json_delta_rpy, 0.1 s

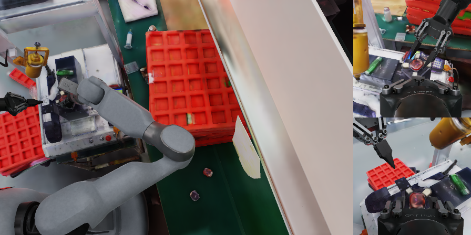R 467 -65 183, 28 65 -71, 92 -40 0, 48. L 444 7 225, 25 -66 -71, -94 -34 0, 0. Camera 35 -502 1168, 28 -3 -96, -13 -99 0

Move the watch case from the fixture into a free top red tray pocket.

{"right": {"grip": 0.49}}
